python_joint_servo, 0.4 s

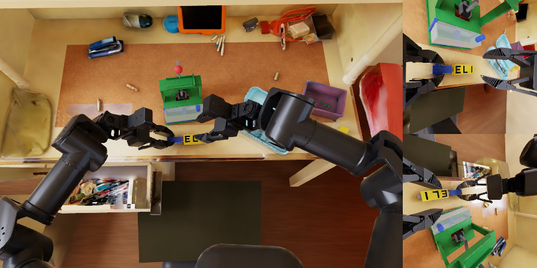R joints -71 -33 74 -101 -48 51 31, 477 57 88, 10 66 -75, 99 -13 2, 46. L joints -42 54 -50 -94 23 19 -63, 464 157 28, 2 -72 -69, -100 -3 0, 20. Camera 150 58 974, 33 -1 -94, -2 -100 0
right.servo_j([-1.245, -0.570, 1.294, -1.762, -0.837, 0.883, 0.542])
right.gripper.move(0.046)
left.servo_j([-0.736, 0.945, -0.873, -1.644, 0.395, 0.327, -1.095])
left.gripper.move(0.020)

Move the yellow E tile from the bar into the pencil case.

right.servo_j([-1.324, -0.357, 1.434, -1.572, -0.657, 0.896, 0.746])
left.servo_j([-0.727, 0.938, -0.878, -1.628, 0.388, 0.313, -1.089])
left.gripper.move(0.000)
